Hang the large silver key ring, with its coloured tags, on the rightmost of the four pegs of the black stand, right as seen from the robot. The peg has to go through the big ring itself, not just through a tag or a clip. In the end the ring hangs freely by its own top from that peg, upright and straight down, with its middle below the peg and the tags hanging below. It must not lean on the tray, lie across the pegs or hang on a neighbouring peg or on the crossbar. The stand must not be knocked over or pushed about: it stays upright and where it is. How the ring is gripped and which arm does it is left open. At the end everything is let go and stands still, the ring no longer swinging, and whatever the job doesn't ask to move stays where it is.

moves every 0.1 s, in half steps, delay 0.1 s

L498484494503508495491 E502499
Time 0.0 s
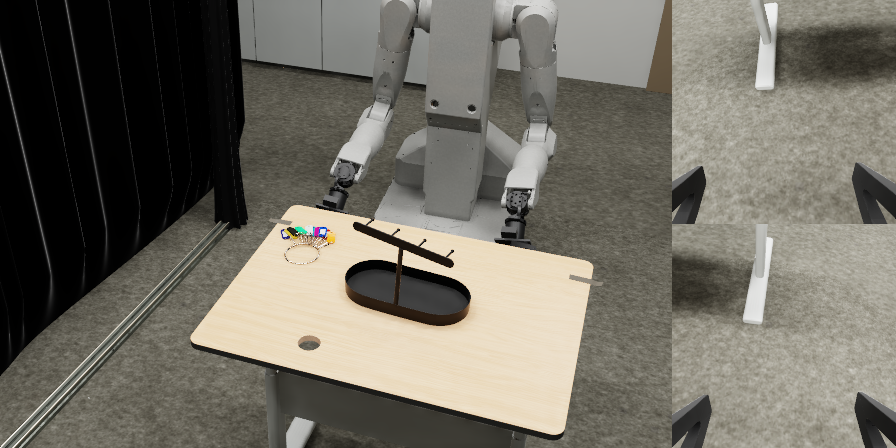C533 R488861768470560426405486528089e541833910 L622863726482561423407515533090e664833871 E500527

R497496497 L492468488505518490491
R496494495 L494444477505526484485
R497496497 L498418463504532480490
L499412465504534480485
L500414468505534477491
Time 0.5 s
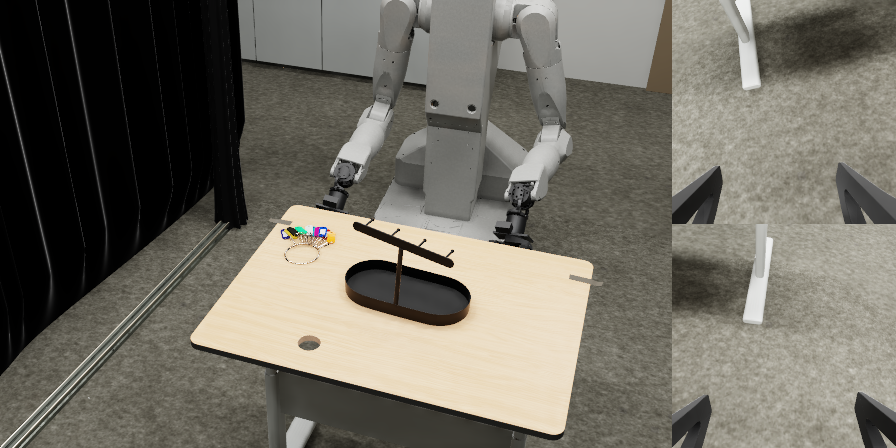C533 R488861768470560426405486528089e541833910 L619855724475569432416520551067e674831861 E500527

L501414472507536477486e581452400
L494412475509538476491e468492435
L496408474507536477485e442498439
L478410484512538477491e472482421
L470406491515544476485e516456394
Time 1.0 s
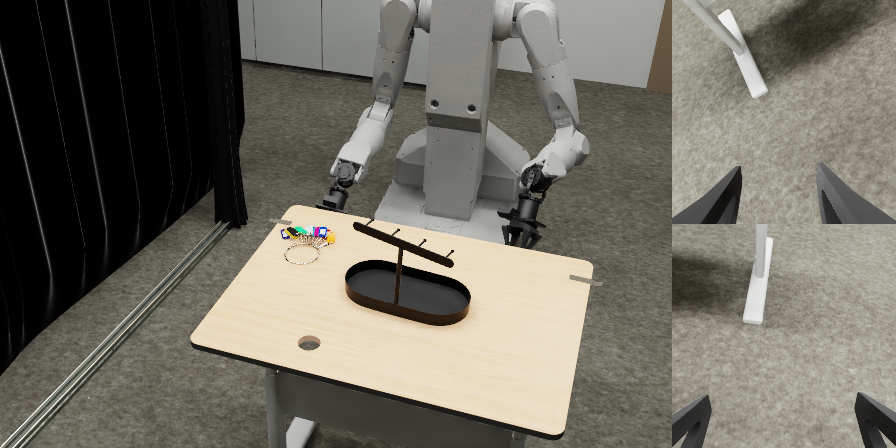C533 R488861768470560426405486528089e541833910 L620839719470576443437529572043e682824844 E500527

L481394481513544475491e544434376
L500384468506540473495e556420370
L508390466504536473500e549416381
L500402473506536475500e535416390
L489412478507538477500e523416396
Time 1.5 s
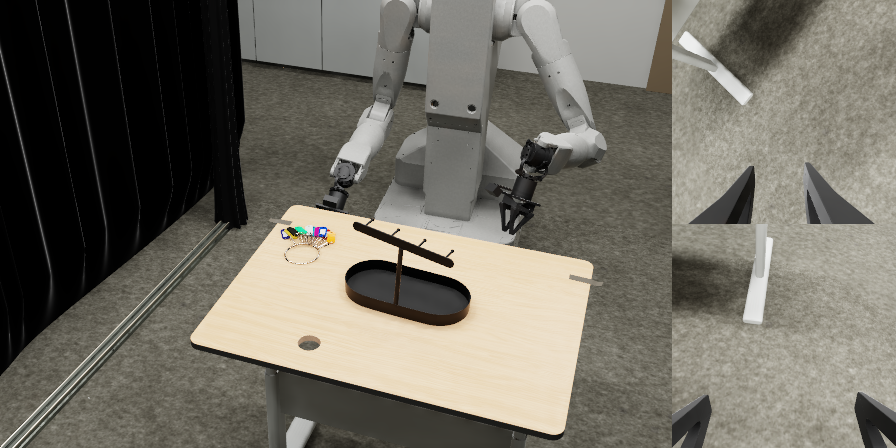C533 R488861768470560426405486528089e541833910 L614819718468587462469529591030e687812822 E500527

L484414478507538477500e513412397
L484412476509538476500e506404397
L481410466508540474500e495396394
L477404457508542474500e483386390
L468410447510544473500e465380387
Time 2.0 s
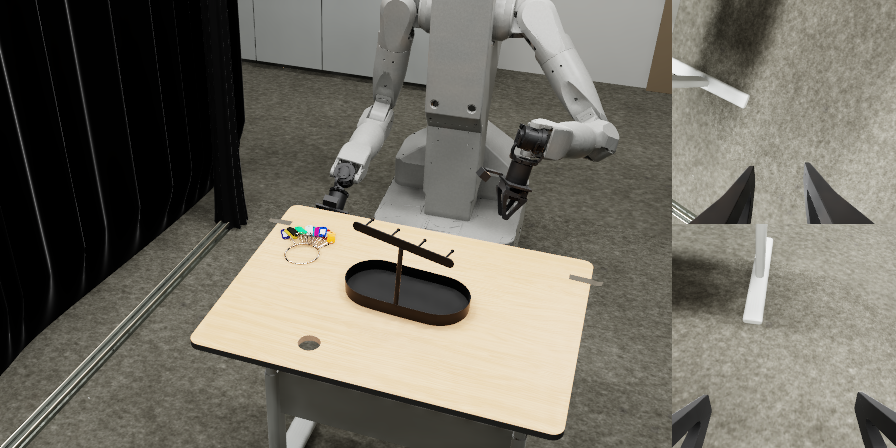C533 R488861768470560426405486528089e541833910 L608805715474593476498525597030e689797804 E500527

L455418441513548470500e446372385
L450430426515552468500e425368386
L447438414515554468500e406364388
L458446423512544473500e425378407
L452456425512544473500e415380414
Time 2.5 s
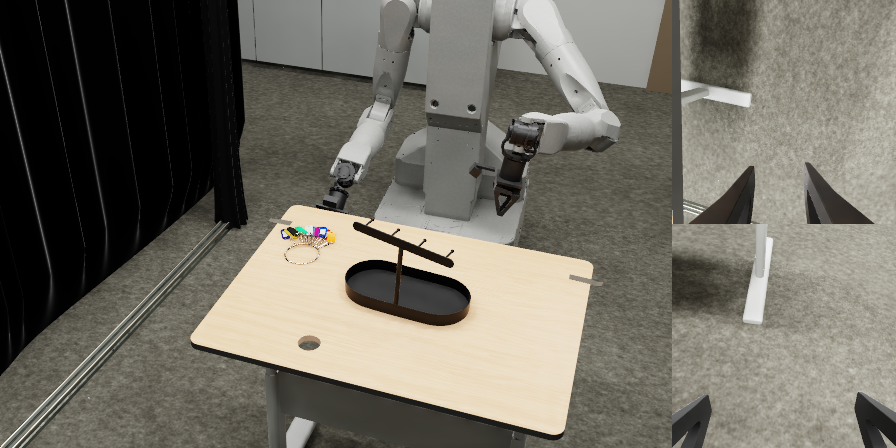C533 R488861768470560426405486528089e541833910 L603798707482598487523517596030e682782789 E500527

L457464426510542473500e414386423
L461470426509538476500e417394434
L470474440507530483500e435408448
L475478449506524485500e445422459
L481482460503516491500e457438470
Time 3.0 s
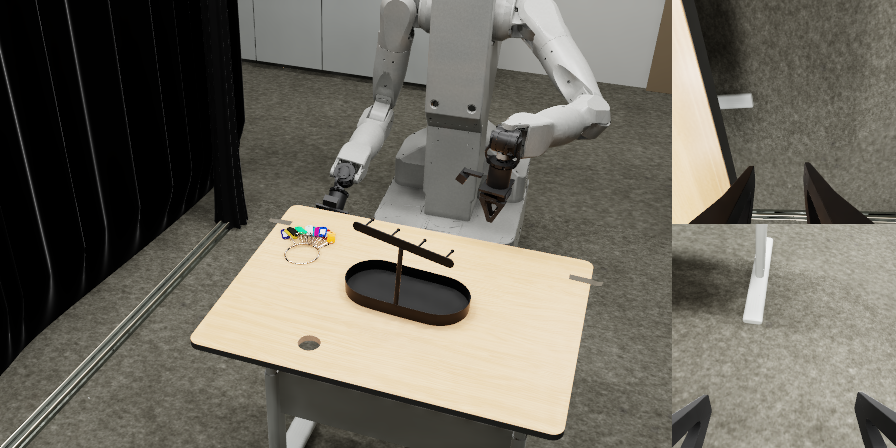C533 R488861768470560426405486528089e541833910 L596797698494600497546506588030e671767779 E500527

L486484471501510496500
L490492482501508497500
L492502488503506495500
L492504490503506495500e486468490
L489504491503508495500e487462487
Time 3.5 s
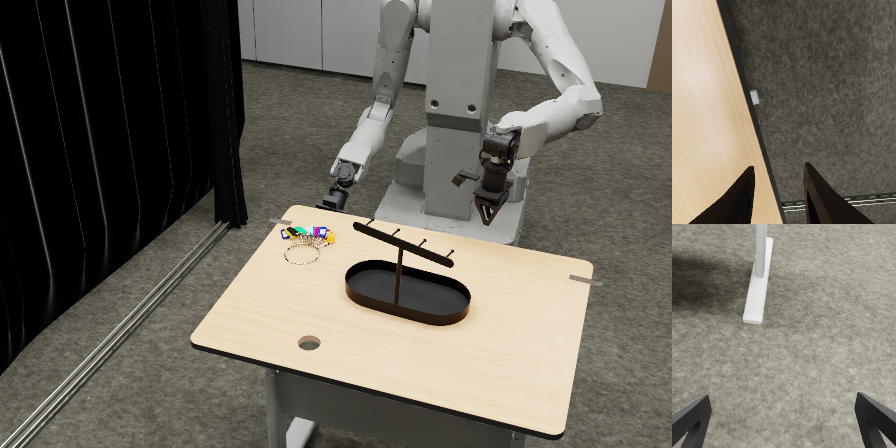C533 R488861768470560426405486528089e541833911 L594796692498600499554502584030e663758775 E500527

L494490487
L501480485
L500490494
hold
hold
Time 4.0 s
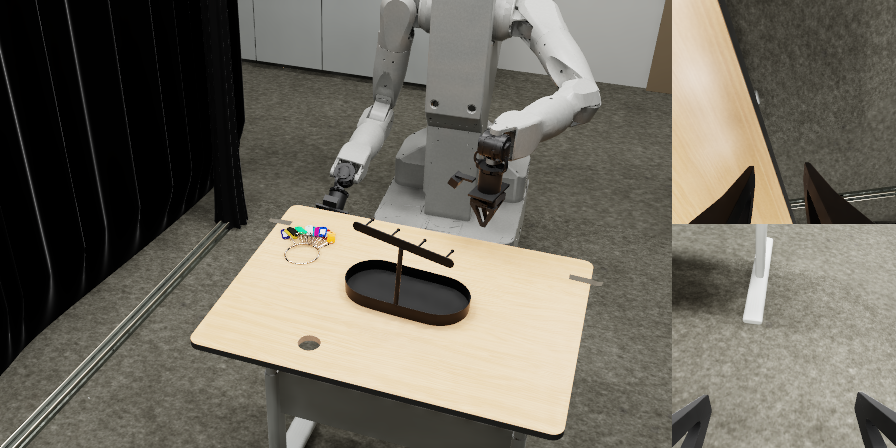C533 R488861768470560426405486528089e541833910 L592795690500600499556501583030e661754773 E500527

B505499495
B509498490
B514497486
B518496486
B519495483
B520495483
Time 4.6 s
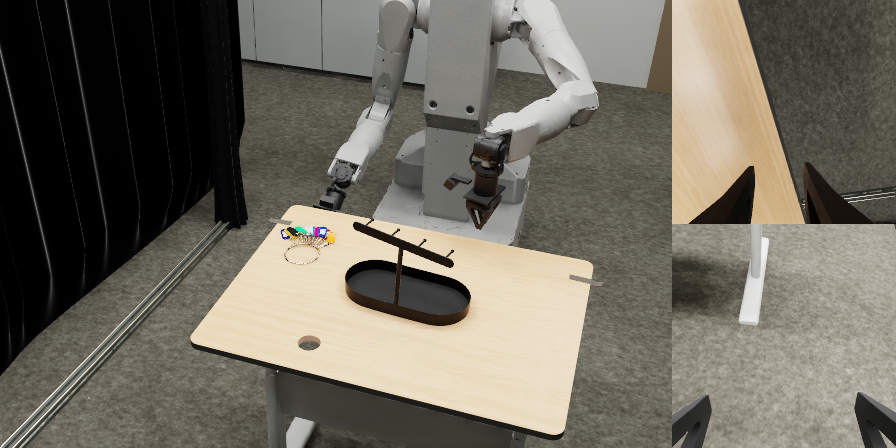C533 R485861768468560427405486530089e540833909 L587795688500600499558501582030e658754770 E500527

B520494483
B520495484
B520495484
B520495484
B520495484
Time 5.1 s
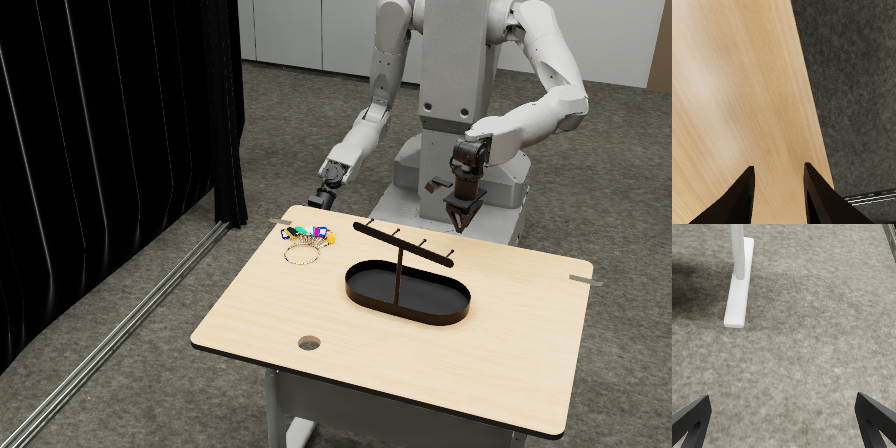C533 R476861768465560428407486534089e538833907 L575795683500600499561501579030e649754762 E500527

B520494484
B520494484
B520494484
B520495483
B520495483
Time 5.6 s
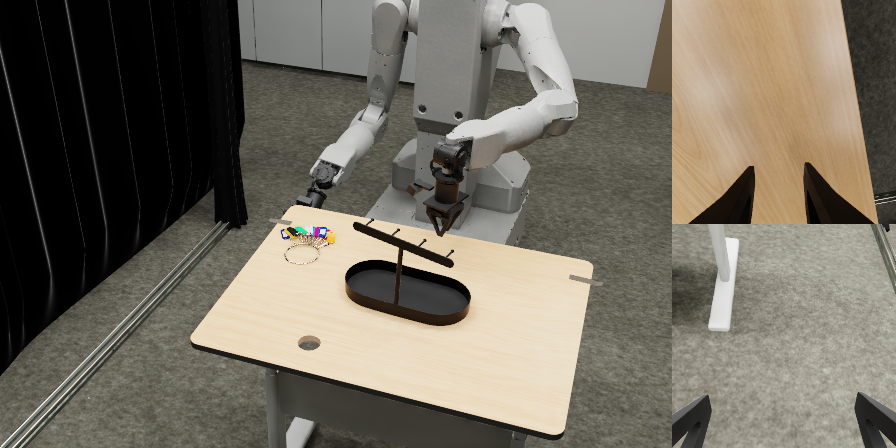C533 R467861768462560430408486538089e535833904 L563795680500600499565501576030e640754755 E500527

B520495484
B520495484
B519495484
B519495484
B519495484
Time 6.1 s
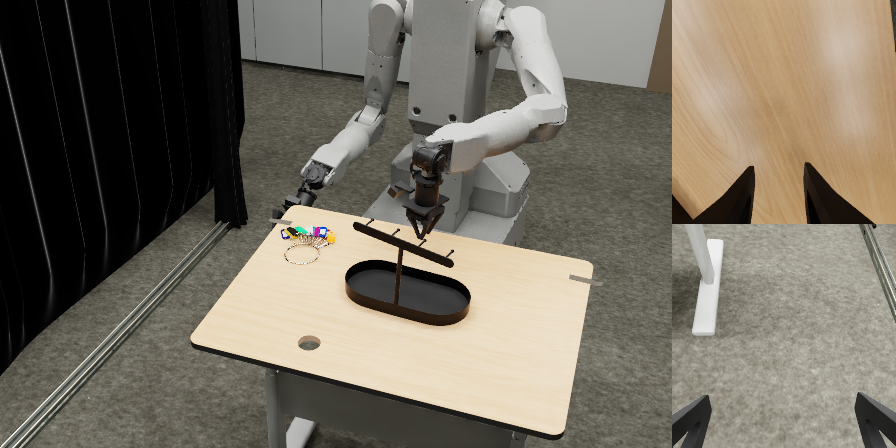C533 R459861769459560432410486542089e532833902 L550795676500600499568501574030e631754748 E500527

B520495484
B520495484
B520495484
B520495483
B520495483
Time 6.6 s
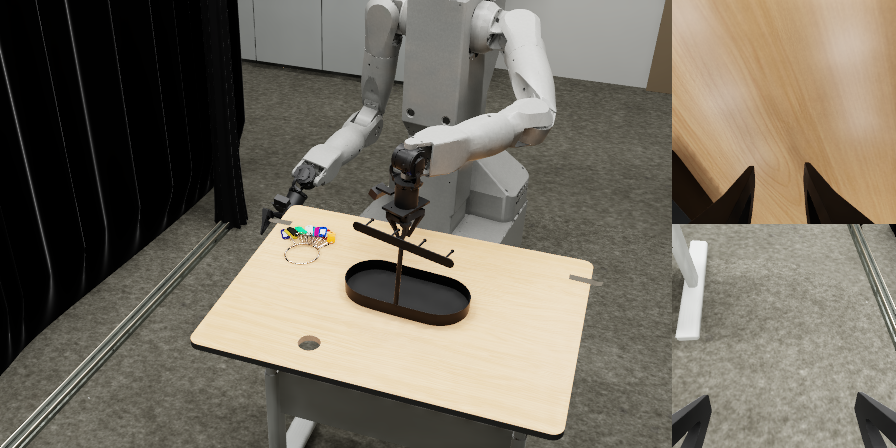C533 R450861770456560433412486545089e529833900 L538795674500600499571501571030e621754742 E500527

B520495483
B520495484
B520495484
B520495484
B520495484
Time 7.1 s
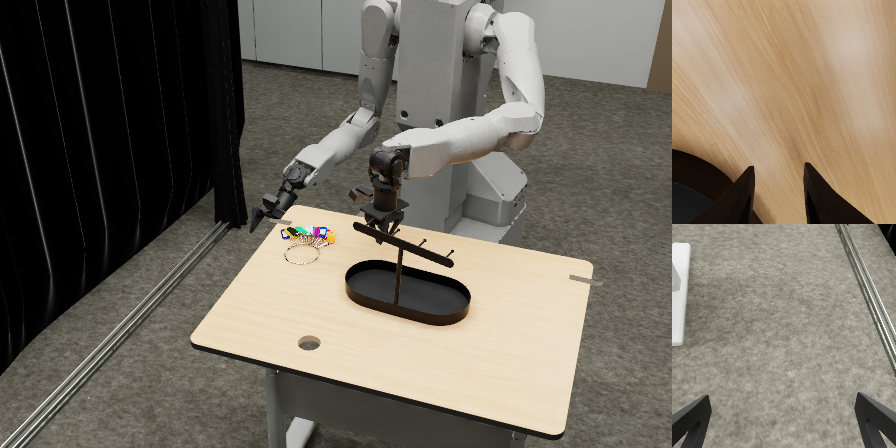C533 R442861772453560435414486549089e526833898 L525795671500600499574501567030e611754736 E500527

B520495484
B520495484
B520495484
B520495484
B520495483
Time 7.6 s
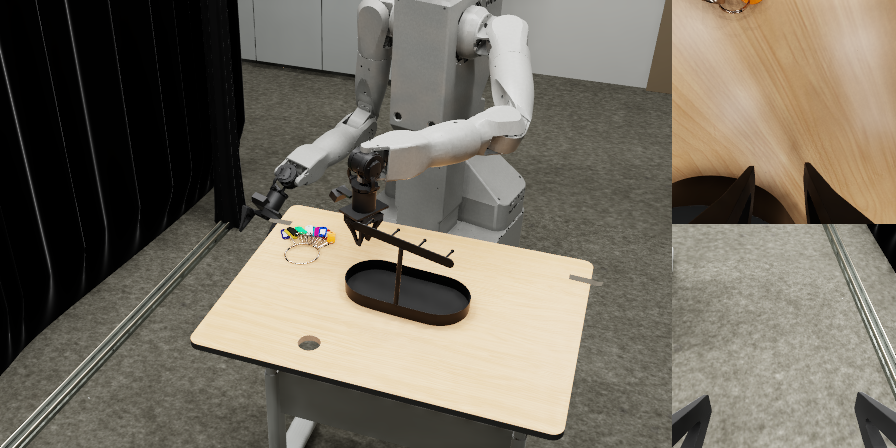C533 R434861773451560437416486553089e523833896 L512795670500600499577501564030e601754731 E500527

B520495483
B520495483
B520495484
B520495484
B520495484
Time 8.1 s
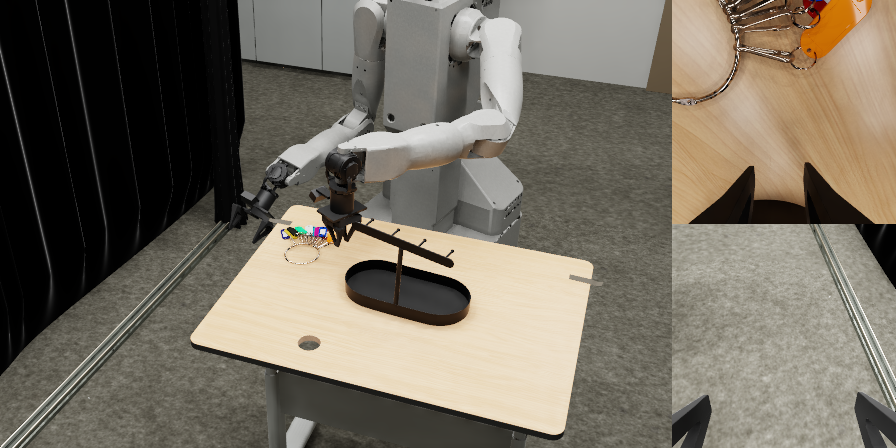C533 R425861776448560440419486556089e520833894 L499795669500600499579501561030e591754726 E500527

B520495484
B520496484
B520496484
B520496484
B519495484
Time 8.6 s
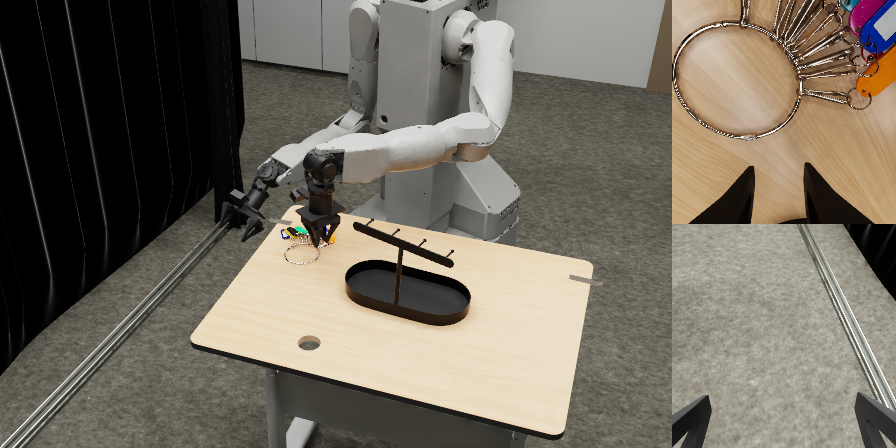C533 R417861778446560442421486560089e517833892 L487795668500600499582501557030e581754721 E500527

B519495484
B519495484
B520495484
B520495483
B515497488
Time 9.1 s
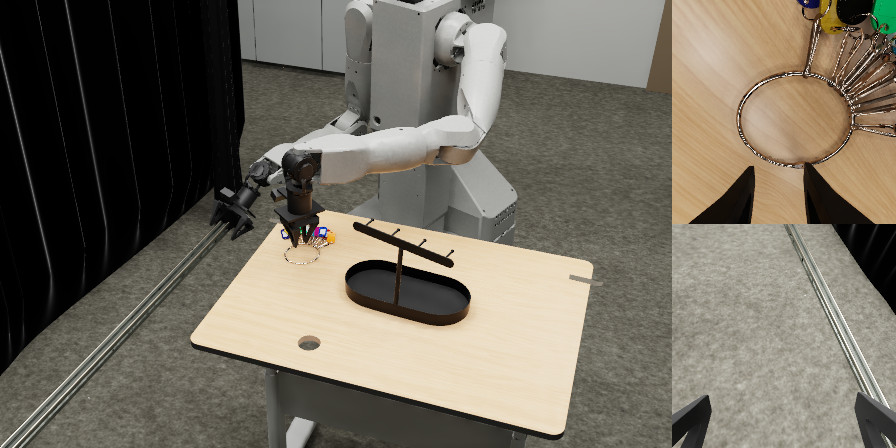C533 R409861781443560444424486563089e514833891 L474795668500600499584501554030e571754718 E500527

B511498493
B506499497
hold
hold
hold
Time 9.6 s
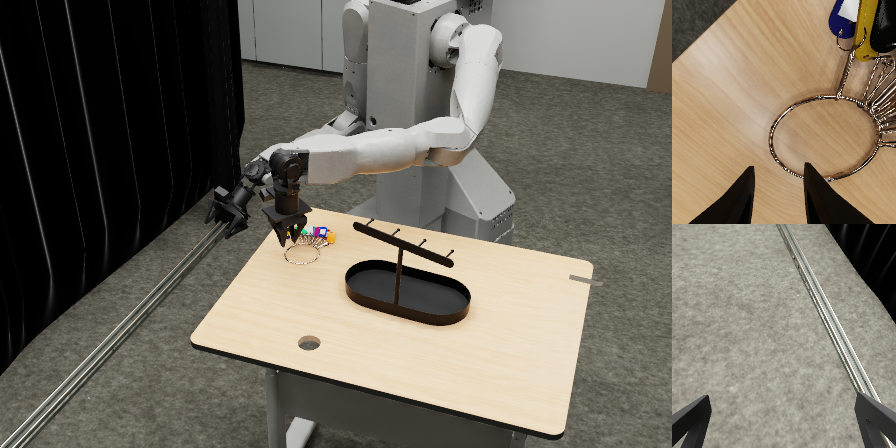C533 R405861782442560445425486565089e512833890 L468795668500600499585501552030e565754716 E500527

hold
L499504499
L497510494
L499510493
L497514494e499482496
L497516497e499480496
L500508492
L499498490
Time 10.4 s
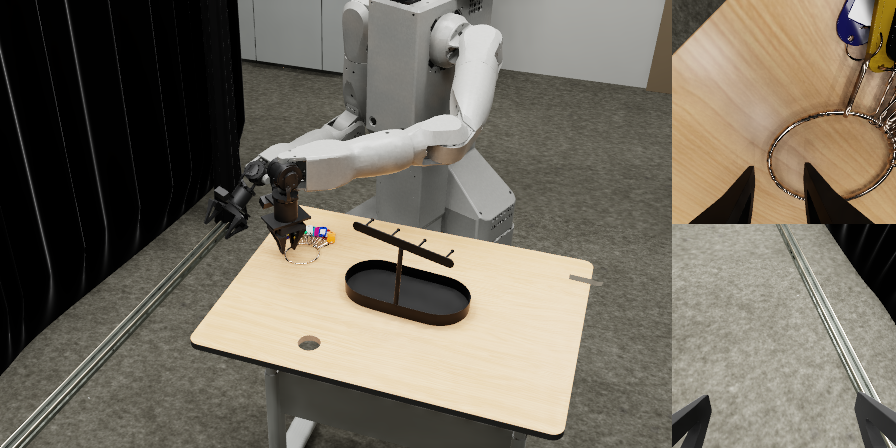C533 R405861782442560445425486565089e512833890 L468801669501600500586499551030e565753716 E500527

L497504494
L499510496e499484496
L500514497e499482496
L502508496499500499500
L497500494
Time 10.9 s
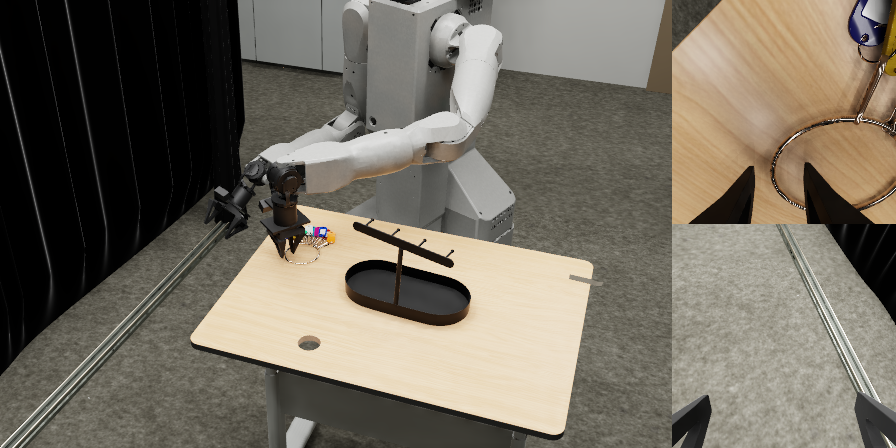C533 R405861782442560445425486565089e512833890 L467803668501600500586499551030e564751715 E500527

L500506494
L500512497
L499512499e499488499
L500512497e500484497
L503510497
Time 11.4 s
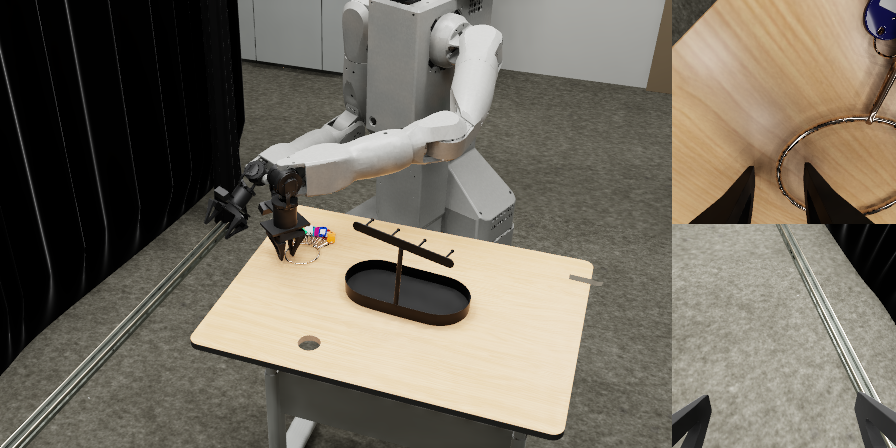C533 R405861782442560445425486565089e512833890 L467805667500600499586500551030e564750715 E500527

L499506496
L500512500
L500514500
L501514501
L501516499e500490497
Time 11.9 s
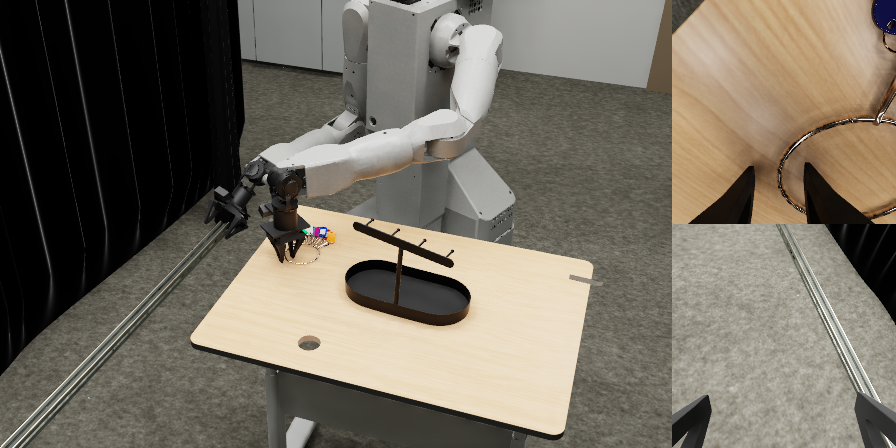C533 R405861782442560445425486565089e512833890 L467805667500600499586500551030e564749715 E500527

L501518499e500490497
L500500500
L500500500
hold
hold
L500506500500500500470
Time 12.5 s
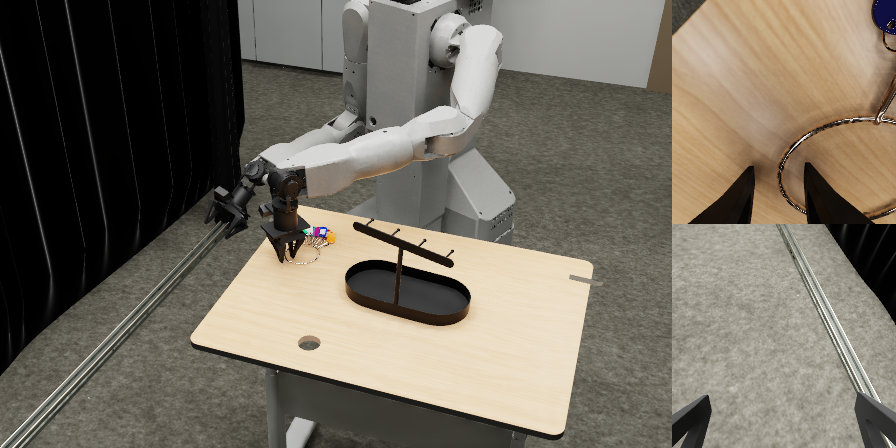C533 R405861782442560445425486565089e512833890 L467805666500600500586500552030e565747714 E500527

L501512499500500500470
L503510500500500500484
L504510502
L504510502
L503510503
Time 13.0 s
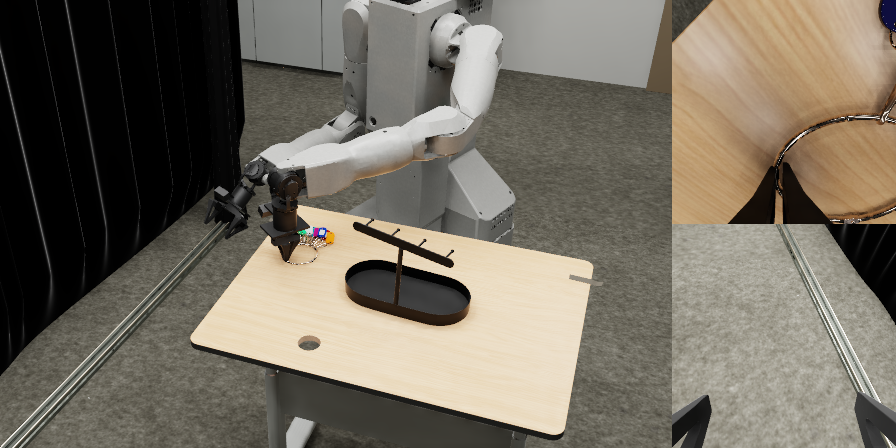C533 R405861782442560445425486565089e512833890 L466805666499600499586501551004e565747714 E500527

L503490503
L506468503
L511446500500492508496
L512428495498482524496e569468472
L522422485497476532496e595472467
L534424477494474532496
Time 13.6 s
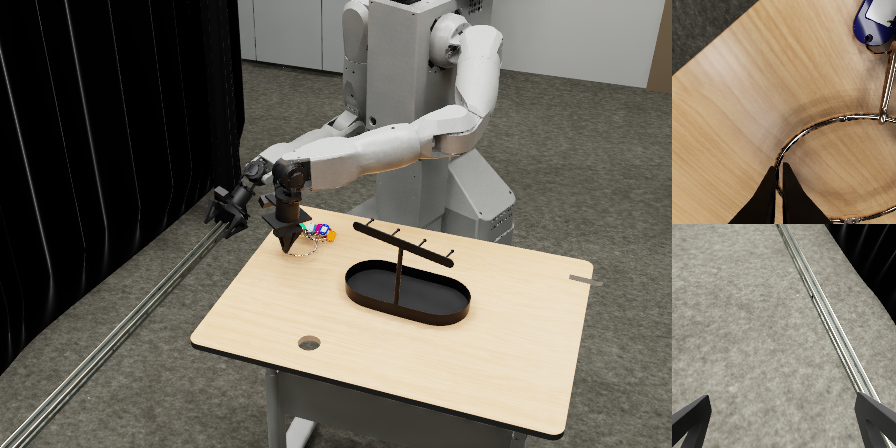C533 R405861783442560445425486565089e512833890 L467799669491600499582508557004e572746712 E500527

L536436480494474532496
L539450489499476531496
L541460492499476531496
L544460492497476530496
L546458491497476530496
